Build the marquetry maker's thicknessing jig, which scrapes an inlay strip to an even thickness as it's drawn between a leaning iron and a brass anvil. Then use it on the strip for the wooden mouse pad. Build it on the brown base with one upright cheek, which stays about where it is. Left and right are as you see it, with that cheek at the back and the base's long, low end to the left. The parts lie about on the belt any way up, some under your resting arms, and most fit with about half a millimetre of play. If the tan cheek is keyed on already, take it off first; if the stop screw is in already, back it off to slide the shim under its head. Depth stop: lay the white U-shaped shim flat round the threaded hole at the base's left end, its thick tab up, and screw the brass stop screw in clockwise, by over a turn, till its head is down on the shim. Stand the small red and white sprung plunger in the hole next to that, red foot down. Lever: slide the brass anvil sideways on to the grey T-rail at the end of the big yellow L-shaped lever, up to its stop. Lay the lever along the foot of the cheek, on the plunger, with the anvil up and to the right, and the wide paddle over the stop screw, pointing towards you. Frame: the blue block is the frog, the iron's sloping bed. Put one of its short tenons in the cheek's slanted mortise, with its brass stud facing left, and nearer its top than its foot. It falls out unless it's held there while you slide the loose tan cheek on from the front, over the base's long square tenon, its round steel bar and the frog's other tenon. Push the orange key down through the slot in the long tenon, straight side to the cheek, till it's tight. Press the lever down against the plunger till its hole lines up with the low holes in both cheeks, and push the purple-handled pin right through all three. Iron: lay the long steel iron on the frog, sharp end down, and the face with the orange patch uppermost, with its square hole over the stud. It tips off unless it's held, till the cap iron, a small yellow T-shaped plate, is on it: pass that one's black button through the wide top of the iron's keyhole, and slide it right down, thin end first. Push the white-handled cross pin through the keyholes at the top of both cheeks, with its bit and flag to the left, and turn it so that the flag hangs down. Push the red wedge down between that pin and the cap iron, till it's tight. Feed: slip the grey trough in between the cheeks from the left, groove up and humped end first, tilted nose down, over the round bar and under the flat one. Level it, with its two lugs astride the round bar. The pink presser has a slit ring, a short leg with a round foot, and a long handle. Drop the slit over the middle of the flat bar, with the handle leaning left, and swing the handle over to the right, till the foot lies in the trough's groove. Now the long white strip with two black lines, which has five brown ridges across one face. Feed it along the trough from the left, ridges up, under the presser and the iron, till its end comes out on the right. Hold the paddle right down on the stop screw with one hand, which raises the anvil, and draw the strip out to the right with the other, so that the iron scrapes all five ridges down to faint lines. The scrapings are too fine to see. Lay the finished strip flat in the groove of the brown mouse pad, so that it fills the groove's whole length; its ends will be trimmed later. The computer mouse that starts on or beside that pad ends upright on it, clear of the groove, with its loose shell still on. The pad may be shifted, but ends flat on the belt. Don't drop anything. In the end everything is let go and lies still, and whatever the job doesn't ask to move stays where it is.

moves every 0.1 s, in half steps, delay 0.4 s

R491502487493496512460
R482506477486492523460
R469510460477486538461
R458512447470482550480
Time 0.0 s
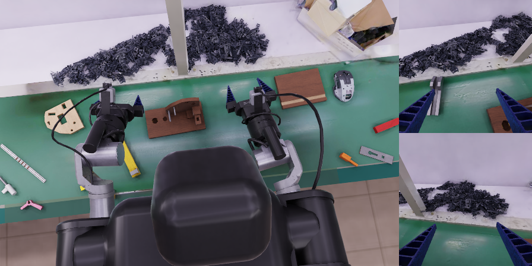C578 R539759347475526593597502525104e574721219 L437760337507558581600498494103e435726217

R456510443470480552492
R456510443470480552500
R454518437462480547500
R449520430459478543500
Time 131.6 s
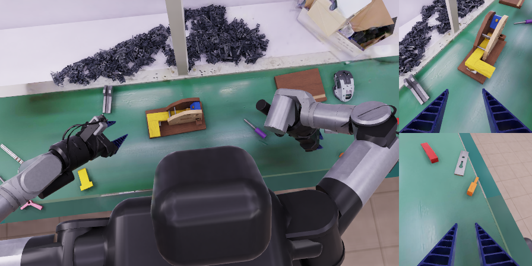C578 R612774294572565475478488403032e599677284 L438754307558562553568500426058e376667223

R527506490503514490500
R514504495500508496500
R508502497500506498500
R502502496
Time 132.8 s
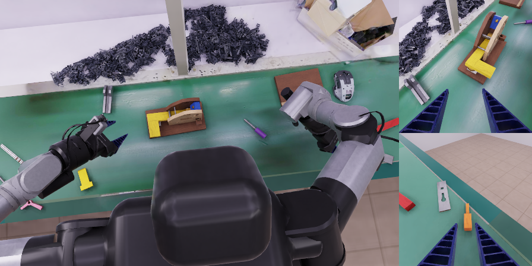C578 R630777287572550451443501418032e594686285 L438754307558562553568500426058e376667223

R513522489
R511520491
R511516489
R509514491
R509514493
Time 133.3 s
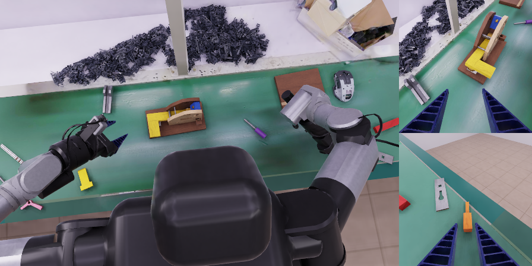C578 R632782286572550451443501418032e592689284 L438754307558562553568500426058e376667223

R509512493498502500500
R509512493
R507512492
R504508494
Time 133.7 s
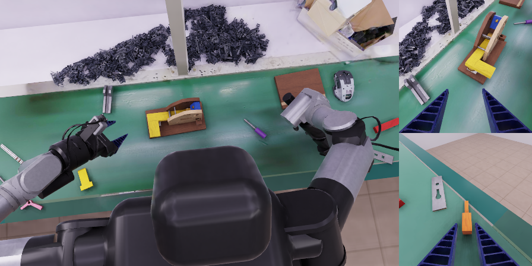C578 R633785284572550451443501418032e590692283 L438754307558562553568500426058e376667223

R502502496500500500469
R500500498500500500469
R502500498498500500483
R504498498498500498485
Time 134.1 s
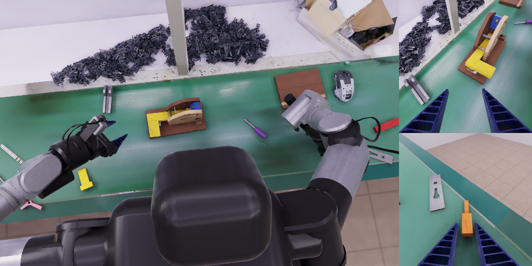C578 R635788283571549450442500418032e588694282 L438754307558562553568500426058e376667223

R502500498500500498485
R502500496500500500485
hold
hold
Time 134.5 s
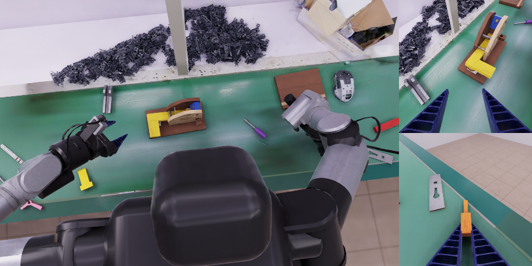C578 R635788283571549450443500418016e588695282 L438754307558562553568500426058e376667223

hold
hold
hold
hold
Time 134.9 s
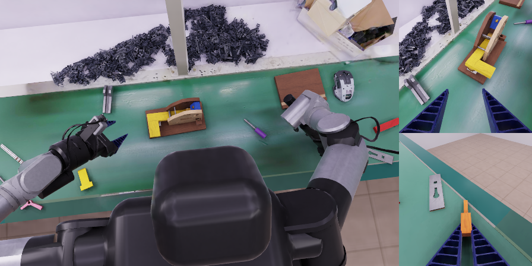C578 R634788283572549450443500418016e588694282 L438754307558562553568500426058e376667223

hold
R489478507
R479456515
R472450522
R468456520502498502490
R436464523513486517490
R406472529522474530490
R388478528525468536490
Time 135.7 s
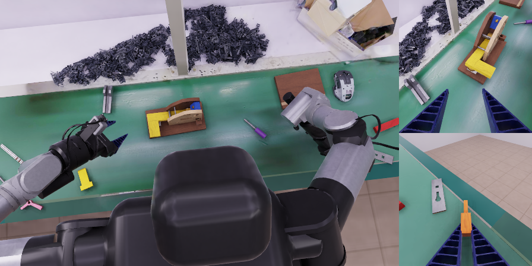C578 R633782284572548450442500418016e592690283 L438754307558562553568500426058e376667223

R386484526525468538490
R386484522529480538490
R386484522531490538490
R388482524535502539490
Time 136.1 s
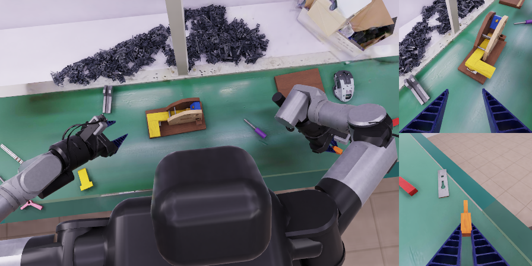C578 R619775289569563464452503413016e600678283 L438754307558562553568500426058e376667223

R386482524537512539490
R388482522537516539490
R388482520537516541490e522500468
R390482518533520538490e516514473
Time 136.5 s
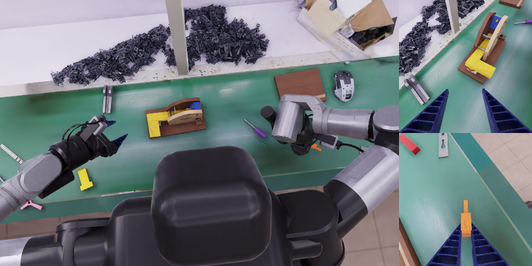C578 R595772294552585488459512409016e607668279 L438754307558562553568500426058e376667223

R391482516531524536490
R388482518528528534490
R387484514524532532490
R390482520524534530490
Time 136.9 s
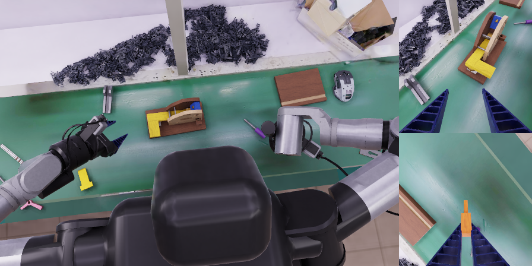C578 R572768299525596509443523421016e611665274 L438754307558562553568500426058e376667223

R388482518524534532490e467612482
R388482518522532530490e451652450
R391484512516532527490
R393484516512528523490
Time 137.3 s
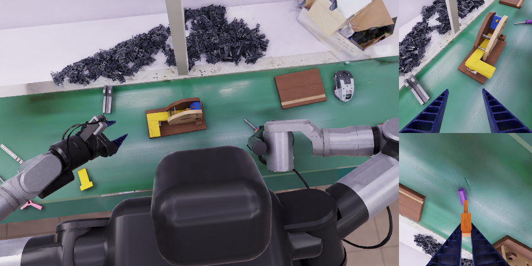C578 R550765304506596527421521443016e609675273 L438754307558562553568500426058e376667223

R394484518511526519490e388608468
R394486520509526517490e378590471
R394490520507524515490
R426506525505516510490
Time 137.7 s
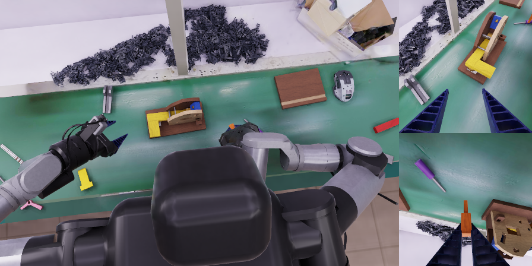C578 R527760308495591541407511465016e596701268 L438754307558562553568500426058e376667223

R456520527504508506490e448526472
R482524523e469524462
R493522514
R499512510
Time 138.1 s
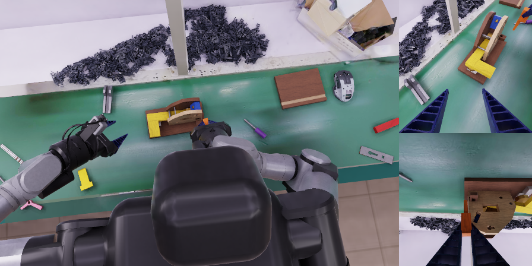C578 R505758312492587549402501482016e573717263 L438754307558562553568500426058e376667223

R500506506e482514469
R498502502e482514469
R500504498
hold
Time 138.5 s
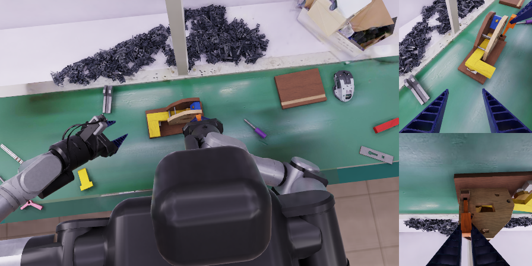C578 R502762316492586550401500485016e567721258 L438754307558562553568500426058e376667223

hold
hold
R498502502
R500504502
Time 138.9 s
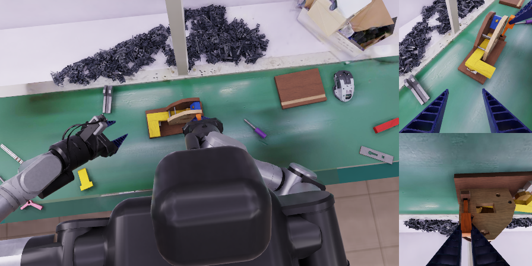C578 R501762317492586550401500485016e565722255 L438754307558562553568500426058e376667223

R500504502e484510473
R502506504e478512466
R502508500
R504506500
R500506500
R500508500e487504485
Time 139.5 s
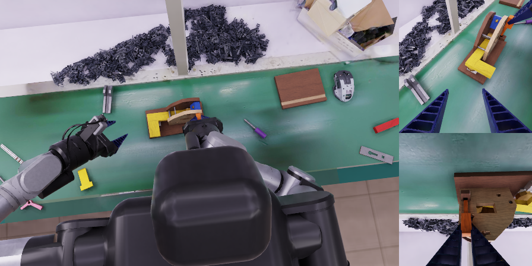C578 R501763317492586550401500484016e564723253 L438754307558562553568500426058e376667223

R500510500e487506483
R500514500
R500512500
R500512500
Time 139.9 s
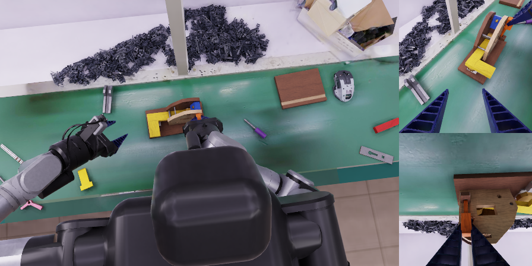C578 R501764318492586550401500485016e563724250 L438754307558562553568500426058e376667223

R500514500
R500512500
R500512500
R500514500
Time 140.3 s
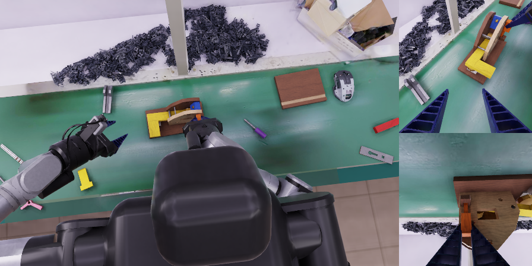C578 R501766318492586550401500485016e562725248 L438754307558562553568500426058e376667223

R500510500
R500510500
R500514500e495502490
R500512500e495502492
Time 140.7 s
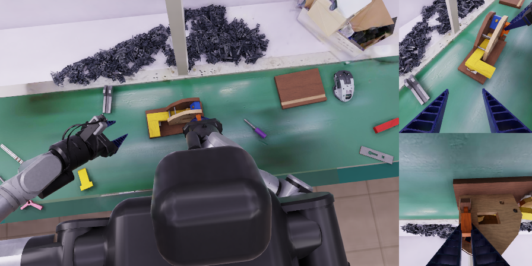C578 R501769318492586550401500485016e563725247 L438754307558562553568500426058e376667223

R500508500
R500504502
R500504500
R500504500
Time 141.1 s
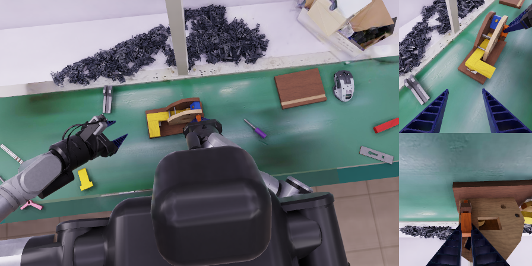C578 R501771318492586550401500485016e563725246 L438754307558562553568500426058e376667223

R500504502
hold
hold
hold
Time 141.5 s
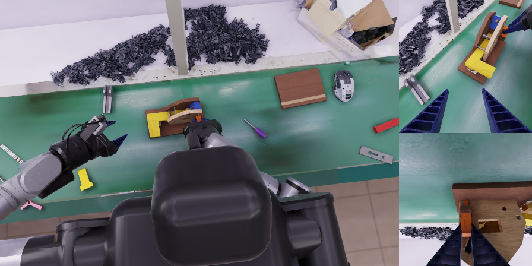C578 R501772318492586550401500485016e563725246 L438754307558562553568500426058e376667223

R500500500
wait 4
R500504500
R500508500
R500512500
R500512498
R502508496
R502506496
R502508496
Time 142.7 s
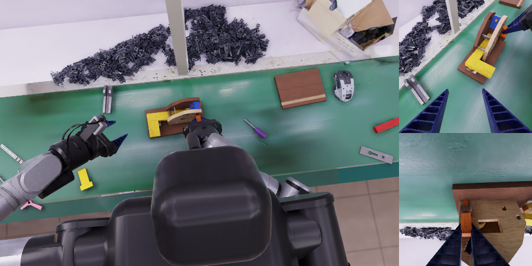C578 R501772318492586551401500485016e563725245 L438754307558562553568500426058e376667223

R502508494
R502508494
R502508496
R502510496
R502512494
R502512494
R500500500500500500490
hold
R500500498
R502498498
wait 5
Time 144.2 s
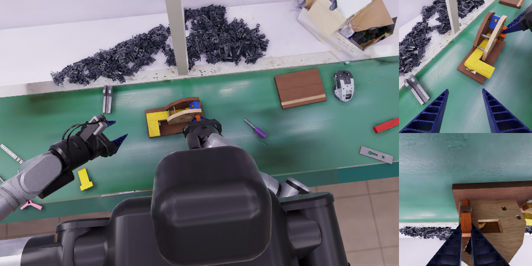C578 R501772319492586551401499485016e563725245 L438754307558562553568500426058e376667223

hold
R500498500500500500514
R500498500500500500509
R500500500500500500506
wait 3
R501486490
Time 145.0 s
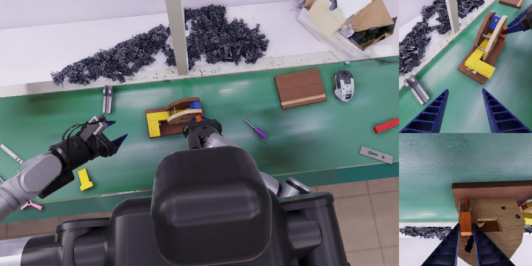C578 R501772318492586551401499485025e563725245 L438754307558562553568500426058e376667223

R503468480
R504460476
R508460474500498500500
R544480475496484498507
R578500478490470497507e594482473
R601512487490472495500e605472467
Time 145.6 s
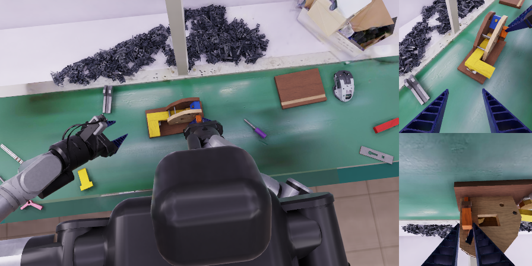C578 R502768316492586551401500485025e564725244 L438754307558562553568500426058e376667223

R599514491492476495500
R601518491492476495500
R599518491492476495500
R601518491492476493500e584438474
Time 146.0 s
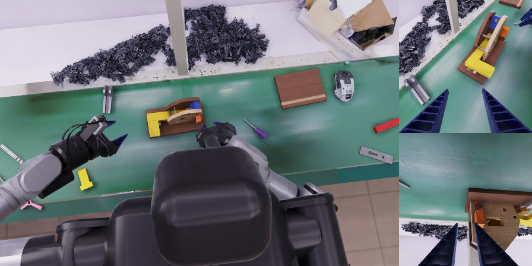C578 R513766311487589545405501470031e576722241 L438754307558562553568500426058e376667223

R601520489492476493500e574434473
R603522489492476495500
R603522489490474493500
R585518492492480493500
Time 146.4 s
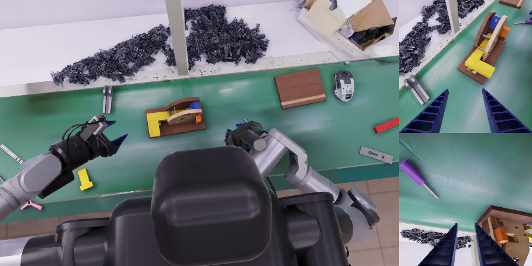C578 R533770308481592536413501451031e598710237 L438754307558562553568500426058e376667223

R563514494494484496500
R538510495496490498500
R528506500498494498500e506490498
R514504497
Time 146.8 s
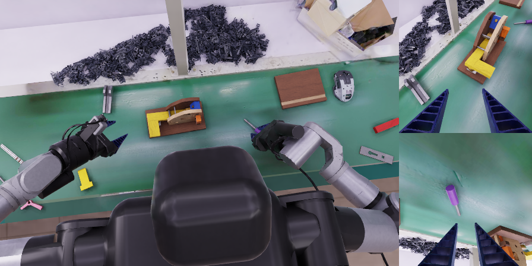C578 R553774306479594526424501435031e612696235 L438754307558562553568500426058e376667223

R510502499
hold
hold
hold
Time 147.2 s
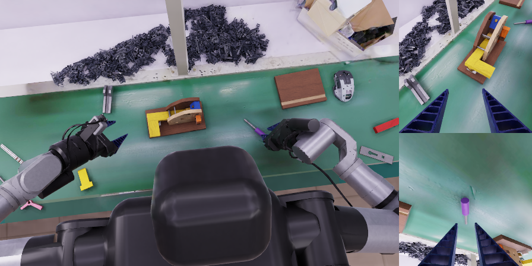C578 R560775305479595522430501429031e615690236 L438754307558562553568500426058e376667223

hold
R496522502
R494538504
R492534501
R494526504
R494524504
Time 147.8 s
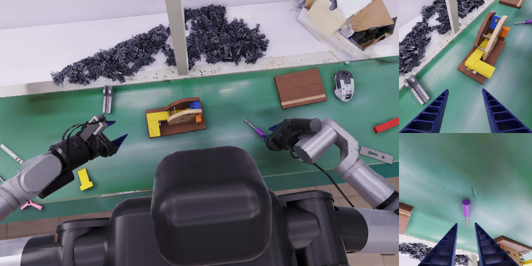C578 R561776305479595522430501429031e615690235 L438754307558562553568500426058e376667223

R494522502498500502500
R494518502
R494516504
R494514502
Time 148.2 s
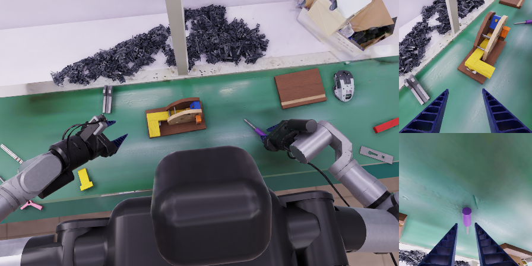C578 R561783306479595522430501429031e613694235 L438754307558562553568500426058e376667223

R496514502
R494514502
R494508502
R496502502500498500469
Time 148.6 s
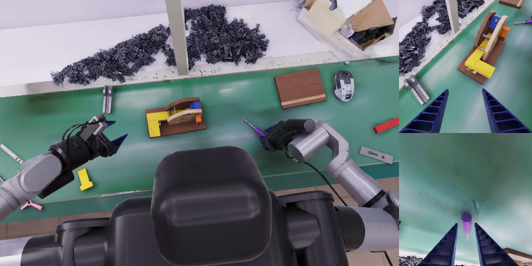C578 R560786306478595521429500429031e611696236 L438754307558562553568500426058e376667223

R496500502500498500469
R496500500500500500483
R498500500500500500484
R496500500500500500484
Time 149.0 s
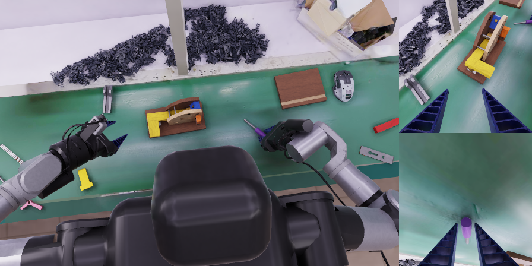C578 R560788306478595521430500429024e611697236 L438754307558562553568500426058e376667223

R496500500500500500484
hold
R496500498
R496500498
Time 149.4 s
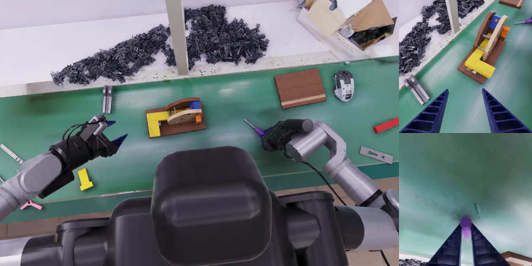C578 R560788307479595521430500429017e610697237 L438754307558562553568500426058e376667223

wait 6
R502476498 L517508509498510502460
R504452494 L533516516496520506460
R504444496502500502490 L556522532497532510460
R500446494 L575530540495540512476
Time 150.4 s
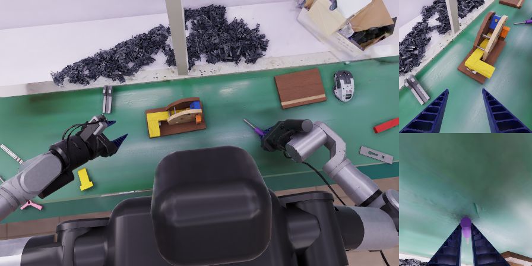C578 R559788306479595521430500429017e611697236 L438754307558562553568500426058e376668224

R470452472495510512490 L583532546495540512491
R437454453490520523490 L579530548495538512500
R418466446490522527490 L577532546495540512500
R411474451490522527490e472536446 L577534546495542514500
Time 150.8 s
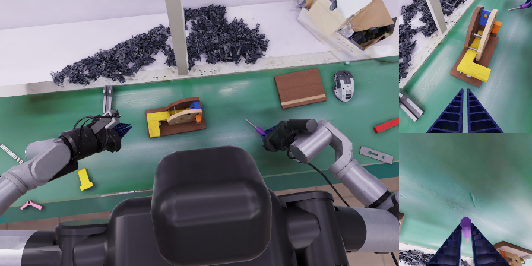C578 R560780305478595521430499429017e613693235 L447758310563567539553500415004e379674234

R405482455490522527490e460550449 L552536532497528510500
R404486463490522527490 L528536522500512504500
R398494467490522527490 L510536507
R398498475490522527490 L508524503
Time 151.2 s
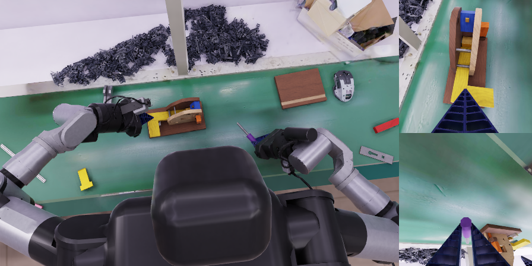C578 R546772296465592519422483440017e613693228 L465766318565574516525500403000e389687253

R395502480490522527490 L502514502
R397508487490522527490e415554462 L502508500
R394518494488522529490e408550465 L500508500
R398524503488524529490 L500510500
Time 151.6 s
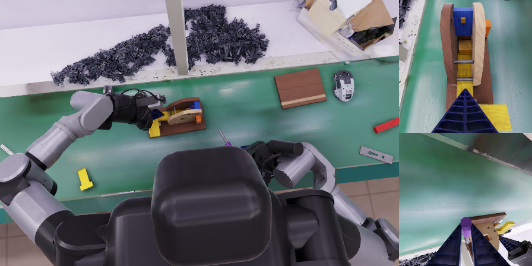C578 R526770288451585520418463456017e602704219 L471772322564576509515499401000e398692262

R403532513488524527490 L498512500
R406538519486524527490 L500510500
R434534525491516517490 L500510500
R456530527495506510490 L500510498
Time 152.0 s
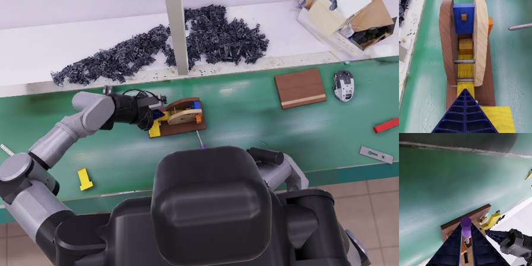C578 R504772287438575523422443473017e586714212 L471774322564576510515500401000e399693262

R476522524 L498508498
R487514517 L498504498
R493508512e516504527 L498504498
R495504510e524502528 L498504498
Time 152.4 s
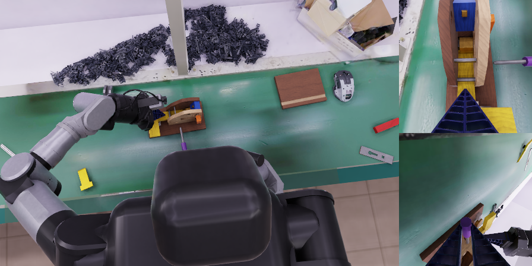C578 R487778291430566527430430489017e572720212 L471776322564576510515500401000e399694263

R502504502 L498504498
hold
hold
hold
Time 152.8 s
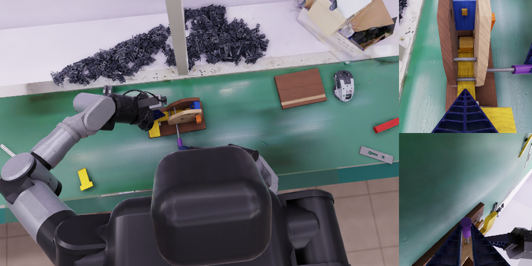C578 R484781294429565527431429490017e571722217 L471776322564576510515500401000e400695262

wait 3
R499502508500502498490
R499502512498504498490
R497500512
R501500508e511502519
R500500504e517500519
